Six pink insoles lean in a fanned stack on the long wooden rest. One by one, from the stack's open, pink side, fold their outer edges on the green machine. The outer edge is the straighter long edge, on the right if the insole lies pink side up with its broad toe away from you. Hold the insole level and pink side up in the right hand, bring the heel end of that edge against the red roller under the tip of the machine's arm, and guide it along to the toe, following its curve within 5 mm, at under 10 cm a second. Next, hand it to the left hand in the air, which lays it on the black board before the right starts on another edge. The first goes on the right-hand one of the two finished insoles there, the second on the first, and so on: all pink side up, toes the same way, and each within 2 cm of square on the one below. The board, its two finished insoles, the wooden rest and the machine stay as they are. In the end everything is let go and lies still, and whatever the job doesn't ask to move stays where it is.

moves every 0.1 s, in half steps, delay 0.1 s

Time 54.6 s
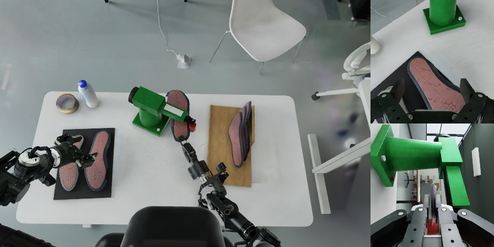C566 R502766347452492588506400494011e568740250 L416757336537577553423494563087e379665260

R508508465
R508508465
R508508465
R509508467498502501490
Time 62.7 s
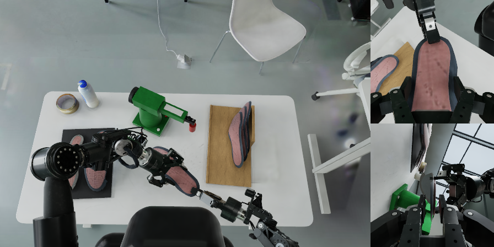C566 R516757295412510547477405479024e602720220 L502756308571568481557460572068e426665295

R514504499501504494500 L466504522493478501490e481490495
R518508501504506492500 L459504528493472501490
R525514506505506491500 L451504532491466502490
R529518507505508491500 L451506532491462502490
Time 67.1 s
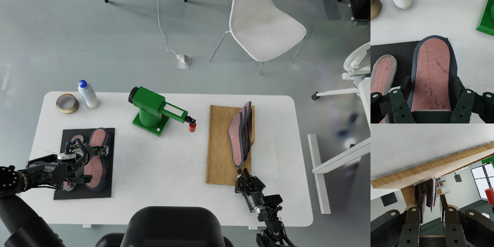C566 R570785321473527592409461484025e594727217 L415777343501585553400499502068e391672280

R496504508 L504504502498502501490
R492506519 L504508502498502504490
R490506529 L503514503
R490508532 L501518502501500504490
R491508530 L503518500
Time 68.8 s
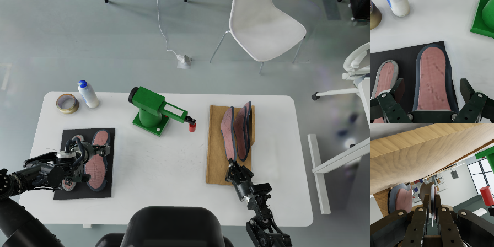C566 R558783332469522593412457481011e589733225 L416771343502584554401496509087e388671276

R443492541508496507490 L498482491504514499500
R444496548505496503490 L497484493504516499500
R445494547504496505490 L498486494503516500500
R448494547501496504490 L495486494503514500500
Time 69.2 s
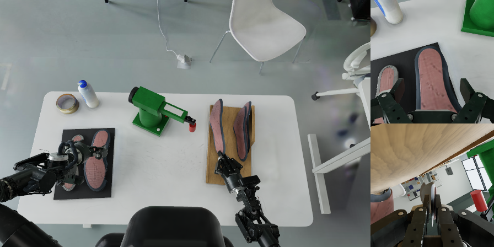C566 R547783340466517592414455477011e582737232 L416768342509582556402497521087e385669272

R447496553500496503490 L499484493504516499500
R452494552 L498486491503516497500
R448494550498496504490 L498486491503516497500
R445496550497496505490e477498560 L494484492504516499500
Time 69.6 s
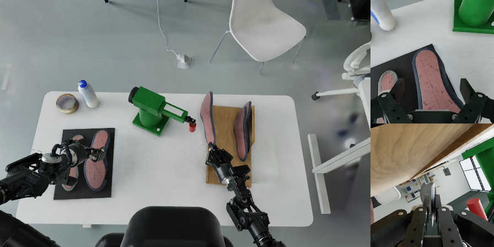C566 R537783350464518591415454475011e576739242 L417765340517581556405497532087e383667268

R450492546497496505490e480494558 L495486494504514499500
R445492540496494508490 L496484495506516501500
R436496539493496511490 L497482493506518501500
R441498529495496509490 L493486495503514500500
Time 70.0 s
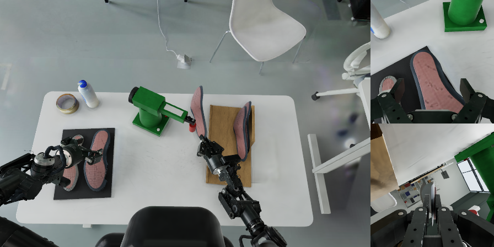C566 R527784358460520590418449475011e571739252 L417762339524579556410496544087e381666265

R440494521494496515490 L493486495503514500500
R432496514491494520490e470490537 L498484494504516499500
R435492512492494519490e476488537 L496486495504514499500
R439484508494494521490 L495486494504514499500
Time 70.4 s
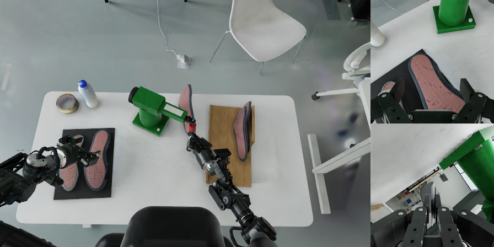C566 R515784362455520587425438476011e564738258 L416759337531577555416495554087e380665262

R440480502490496529490 L497484493504518499500
R447472501488498530490 L495486494504514499500
R463470502490500529490 L495490497503510500500
R473464501490500532490e505496509 L496496498
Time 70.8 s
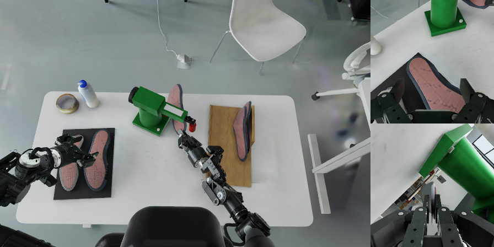C566 R504781362450518584439424480011e560737261 L416756336537576554422494562087e379664260

R476462502489500534490e509494508 L496498501
R484460503492500532490
R490460503491502533490
R494466502491504533490
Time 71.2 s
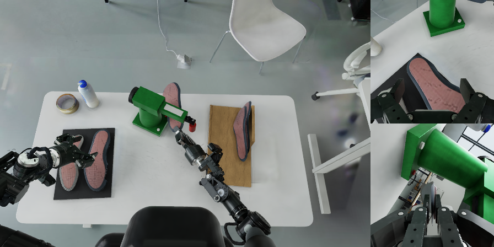C566 R500775362447512584459410487011e560737262 L416756336538576553423494563087e379664260

R497470503494504533490
R500478503495504529490e503496507
R503484503497504528490e504494512
R505486503499502524490
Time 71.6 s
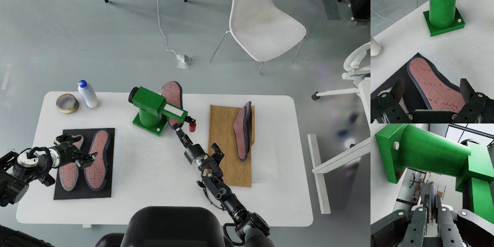C566 R498770362447504585481402493011e560737261 L416756336538576553423494564087e379664260

R507488505496502524490
R504486505498502523490
R504486505499502521490
R503486503499500518490
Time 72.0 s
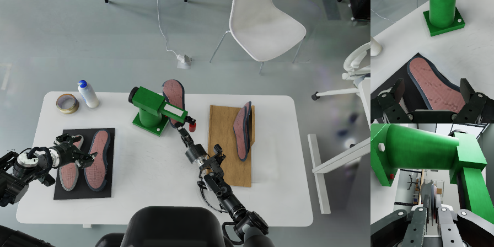C566 R499768363448498585495400495011e559737262 L416756336538576553423494564087e379664260

R501484502498500517490
R501488502500500510490
R498492501e506496508
Re508496507
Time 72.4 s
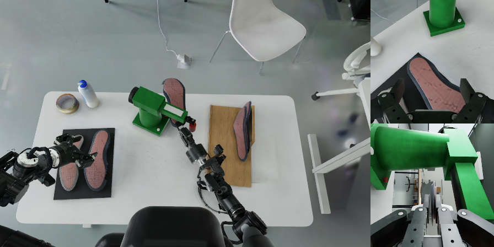C566 R499766363449493586506400495011e558737262 L416756336538576553423494564087e379664260

hold
R504498502
hold
hold
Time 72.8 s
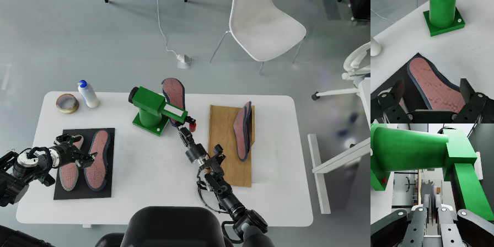C566 R499766363448493585506400495011e558736263 L416756336538576553423494564087e379664260

hold
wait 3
R505500496
R511500491500502500490
R517502489
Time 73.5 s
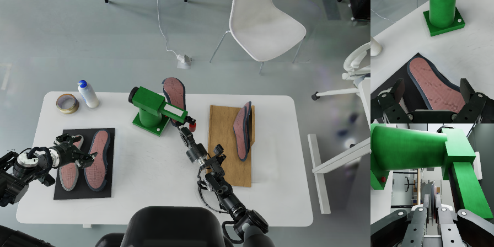C566 R499766363448492585506400495011e559736263 L416756336538576553423494564087e379664260

R520504486
R517504486
R511504486
R501504479
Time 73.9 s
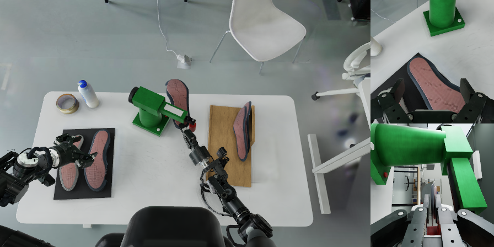C566 R503766361449492586506400494011e562738260 L416756336538576553423494564087e379664260

R495504471e519504485
R492506465e522504482
R495504465499502498490
R501504466
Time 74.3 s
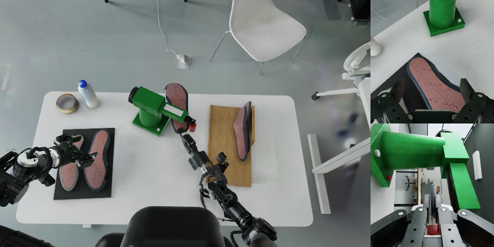C566 R502766355450492586506400495011e566738256 L416756336538576553423494564087e379664260

R501506463498502501490
R505506465
R505506465498504501490
R508506465
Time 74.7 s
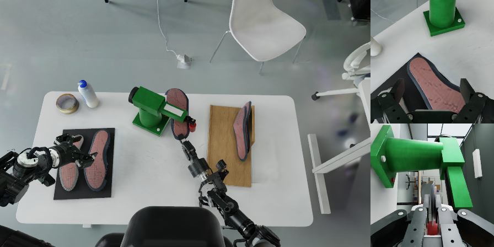C566 R502766348451492587507400495011e568740250 L416756336538576553423494564087e379664260

R507506464500504500490
R508506465
R508506465
R509506467e519498479
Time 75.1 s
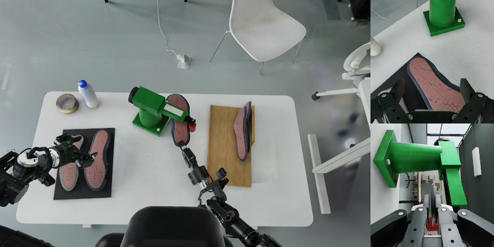C566 R502766342452492588507400495011e569741245 L416756336538576553423494564087e379664260

R509506467e519498479
R509506467
R509506467
R508506465498502501490
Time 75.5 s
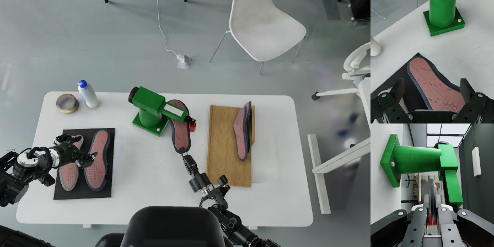C566 R504767334453492588507400495011e573741240 L416756336538576553423494564087e379664260

R508506465
R508506465
R508504465
R508502465
